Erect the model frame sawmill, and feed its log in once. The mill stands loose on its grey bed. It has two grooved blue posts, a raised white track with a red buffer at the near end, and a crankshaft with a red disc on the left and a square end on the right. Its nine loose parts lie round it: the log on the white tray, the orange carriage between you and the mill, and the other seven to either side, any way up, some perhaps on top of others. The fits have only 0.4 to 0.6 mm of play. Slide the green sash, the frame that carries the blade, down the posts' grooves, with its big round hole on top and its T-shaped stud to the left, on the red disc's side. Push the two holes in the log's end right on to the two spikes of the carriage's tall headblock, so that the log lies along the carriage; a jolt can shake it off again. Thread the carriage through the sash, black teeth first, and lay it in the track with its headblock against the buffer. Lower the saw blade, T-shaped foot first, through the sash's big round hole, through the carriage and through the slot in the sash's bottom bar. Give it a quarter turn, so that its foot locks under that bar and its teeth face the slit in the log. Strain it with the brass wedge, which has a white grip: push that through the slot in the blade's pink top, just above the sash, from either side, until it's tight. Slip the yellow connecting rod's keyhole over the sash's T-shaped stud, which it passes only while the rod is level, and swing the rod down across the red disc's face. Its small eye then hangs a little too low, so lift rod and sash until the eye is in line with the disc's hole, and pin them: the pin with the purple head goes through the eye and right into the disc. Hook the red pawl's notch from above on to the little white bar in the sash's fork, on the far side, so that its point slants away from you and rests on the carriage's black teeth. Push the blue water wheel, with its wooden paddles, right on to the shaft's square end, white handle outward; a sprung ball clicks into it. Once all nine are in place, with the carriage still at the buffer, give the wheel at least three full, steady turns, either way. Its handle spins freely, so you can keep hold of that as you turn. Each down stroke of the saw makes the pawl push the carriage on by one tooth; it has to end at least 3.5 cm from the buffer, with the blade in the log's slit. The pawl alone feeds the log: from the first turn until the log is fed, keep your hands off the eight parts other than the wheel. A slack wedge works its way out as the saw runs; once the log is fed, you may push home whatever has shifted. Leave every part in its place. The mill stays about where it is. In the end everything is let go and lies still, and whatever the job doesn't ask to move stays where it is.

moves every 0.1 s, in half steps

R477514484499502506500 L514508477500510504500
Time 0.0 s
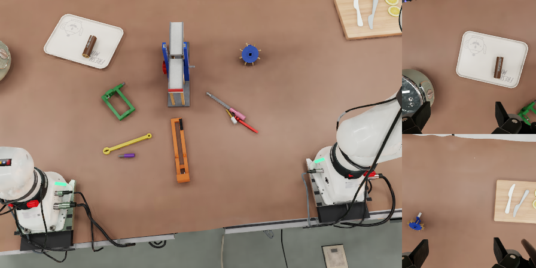C570 R616650469499600509598499518090e619605346 L347675449495600503599506489089e356606326

R457526466497502512500 L528514454497522508500
R440534452497504516500 L538518437497528510500
R429538441496506518500 L541518421499534514500
R426536433498506518500 L538518413501536516500
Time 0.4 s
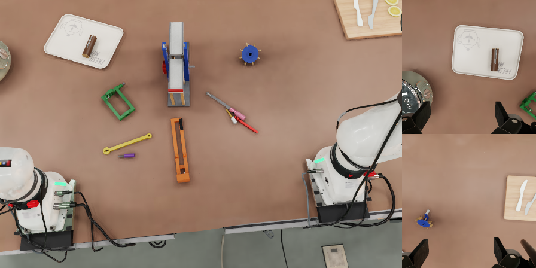C570 R608656465494600506598505518090e618604343 L353678443493600501597507477089e357604322

R428534429500506518500 L532518412503536516500
R426536427500508518500 L528522412503538516500
R426538425500508518500 L526524412501538516500
R428536427499508516500 L523526418501538516500
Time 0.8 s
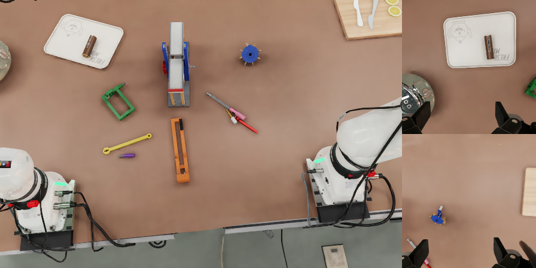C570 R598662457486599504598513516090e618601335 L359682432488599502591512460089e359600312

R428538429499508516500 L523528422501538516500
R428538429499508516500 L523528426501538514500
R430536433501508516500 L522528430501538514500
R430538431501508516500 L520528432501538514500
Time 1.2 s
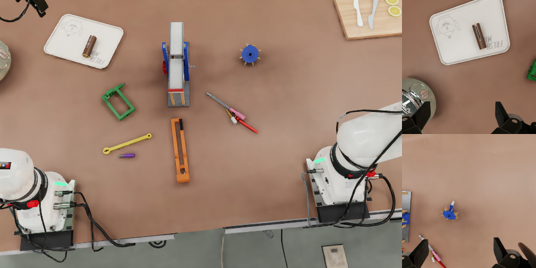C570 R588668449480598503597520515090e618600328 L363688423483599503582515445089e361599303

R428536431501508516500 L520528434503540514500
R432534432499508516500 L520526437503538514500
R430534431499508516500 L520526437501538512500
R430534431499508516500 L519526439501540512500
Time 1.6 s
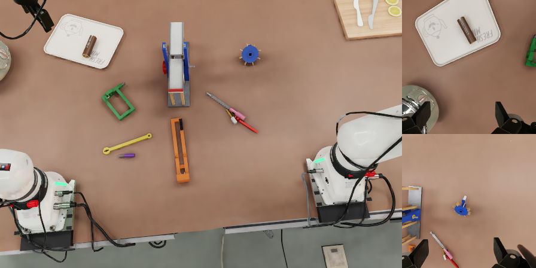C570 R578674440473596501596526513090e618599322 L368693415480598504570518431089e361598296

R431534436501508516500 L519526445501538512500
R432534434501508516500 L519526447501538512500
R432534434501508516500 L521528450501540512500
R434532434499508516500 L518526451501540512500
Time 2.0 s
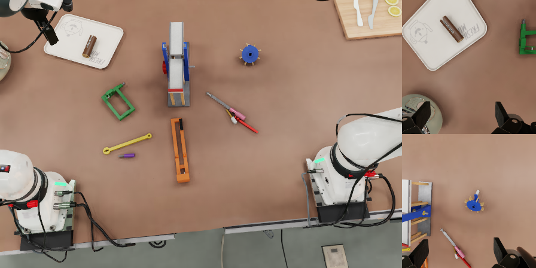C570 R567681432467594500594533511090e619599317 L372699408477597506556518419089e361598291

R434532434499508516500 L520526454501540510500
R432532434499508516500 L520526456501540510500
R433532436499508516500 L520524458501538510500
R433532436499510516500 L520524460501538510500
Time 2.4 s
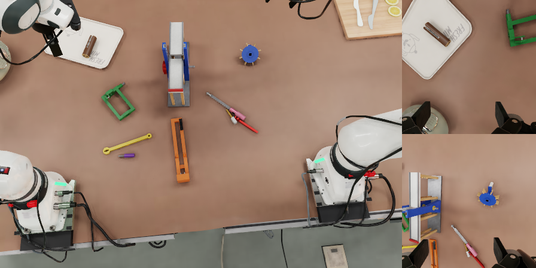C570 R557687424460592499591540509090e619599314 L376704402475596508540518410089e361598288

R433532436499510516500 L521524462501540510500
R435530438501510516500 L521522464501540510500
R435530436501508516500 L523524466501540510500
R435530436499508516500 L523524466501540510500
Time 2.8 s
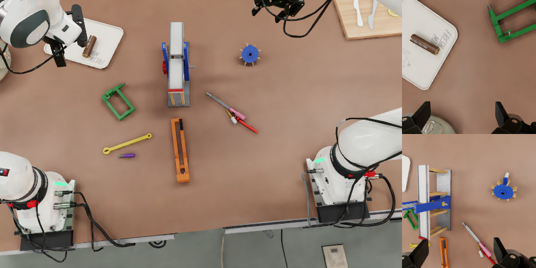C570 R548692417455589498589545507090e619599311 L380709398474596510525517405089e361598286

R437528438499508516500 L523522468501538508500
R437530438498508518500 L525524470501540508500
R435530438498508520500 L525524470501540508500
R439530440500506520500 L525524472501540508500
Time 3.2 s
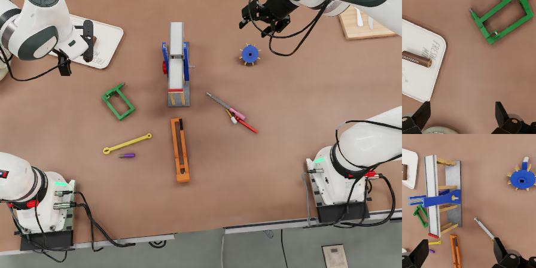C570 R536699408447585497585553502090e619599310 L385715394474596513505515401089e361598285

R462518458503504514500 L531530471499544508500
R484506474503502508500 L539536469499550510500
R497492490504502504500 L545544470497554510500
R500486496504500504500 L551550470497556510500
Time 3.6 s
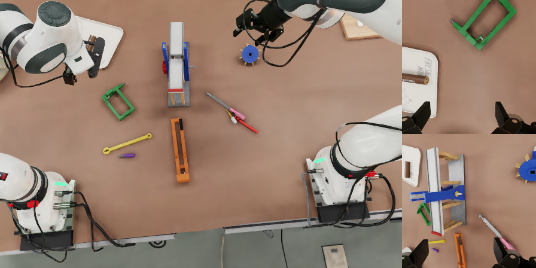C570 R533702404444583497583556500090e619599309 L391721389474595517481513403089e361598285

R500484496504500504500 L554558475495556508500
R500486496504500504500 L556564477493556507500
R502488496 L560570479491556507500
R502492496 L562574481491556507500
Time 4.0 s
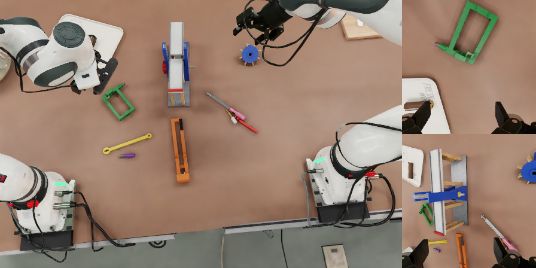C570 R532700404443582498582557501090e620599308 L399730385476595521456508411089e363598289

R502498496 L562576483491554507500
L557572487491548507500
L549564488491542505500
L543552494494534503500
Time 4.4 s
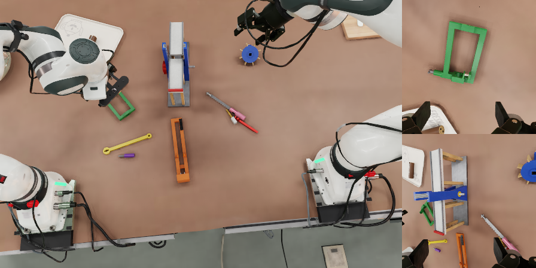C570 R533700403443582499582557501090e621599307 L406741382478595522437503423089e366599298

L536540499496528504500
L532530505498522502500
L528524506500518502500
L525520508500516502500
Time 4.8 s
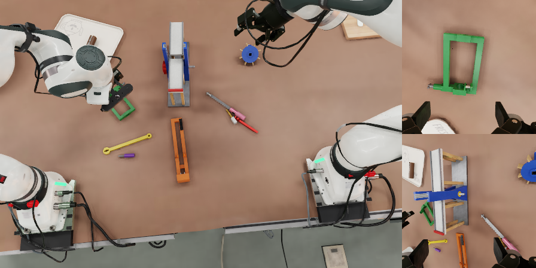C570 R533700403443582499582557501090e621599307 L409746381479595522430501429089e368599304

L523518508500514502500
L523516508500512500500
L524516506500512500500
L522514506500512500500
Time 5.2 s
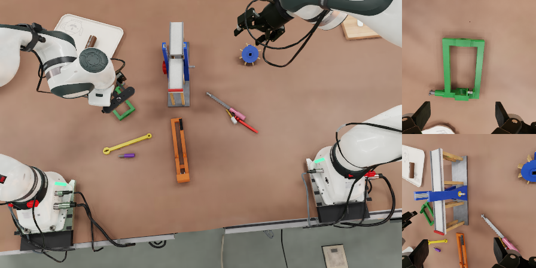C570 R533700403443582499582557502090e621599307 L411748381480596522426500432089e369600307

L517510508500510500500
L515506507502506500500
L513502509
L511498509
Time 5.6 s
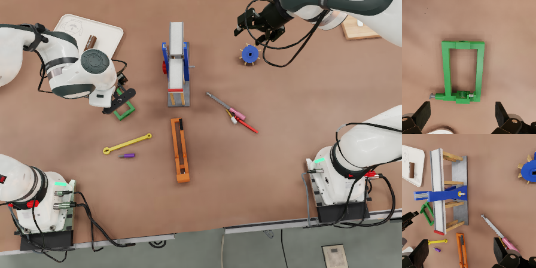C570 R533700403443582499582557502090e621599307 L411750381480596521425499434089e369600308

L511498509
L511498509
L509500507
L508500505
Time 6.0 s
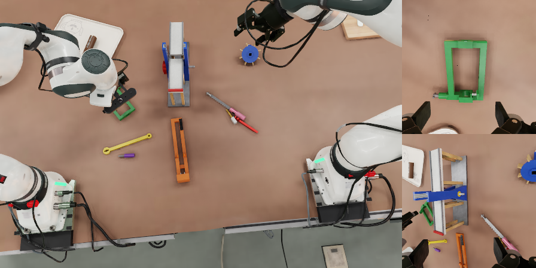C570 R533701403443582499582557501090e621599307 L412749382480595523424500435089e370600308

L504502500
hold
hold
hold
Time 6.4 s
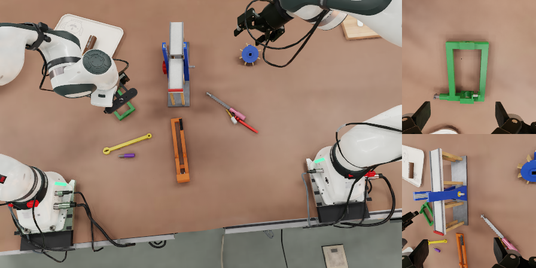C570 R533701404443582499582557501090e621599307 L413749382480595523424500435089e370601309

hold
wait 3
L498528498
L498558496500502500500
L499572494
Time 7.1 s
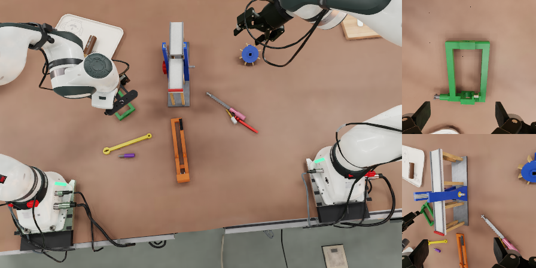C570 R532700404443582499582557501090e620599308 L413752382480595525424501436089e371601312

L496582496494500497500
L496578504494500499500
L495562512
L495550514
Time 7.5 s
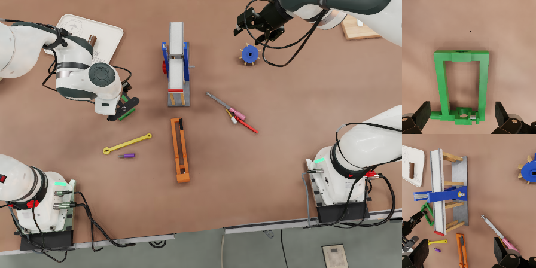C570 R532700404443582499582557501090e620599308 L412762381480595524423500436089e373605321

L495538514
L495532514
L493526511
L493522511
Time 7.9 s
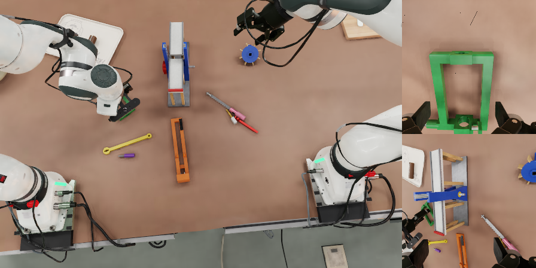C570 R532700404443582499582557501090e620599308 L412767382480595523423500436089e374608327

L495522510
L495520510
L495516508
L495514506
